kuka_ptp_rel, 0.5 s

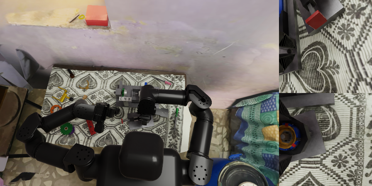R joints -89 -16 91 -105 62 -87 35, 287 -20 87, 0 0 -100, -100 4 0, 64. L joints -59 76 -71 -134 -51 -41 -49, 322 169 90, 29 -31 -91, 32 92 -21, 9. Camera 68 15 1243, 32 1 -95, 6 -100 1

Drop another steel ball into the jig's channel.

R: GRIP(64.0)
L: PTP_REL {A1 2.74, A2 -5.59, A3 2.64, A4 -0.54, A5 7.17, A6 1.27, A7 -3.72}
L: GRIP(3.8)
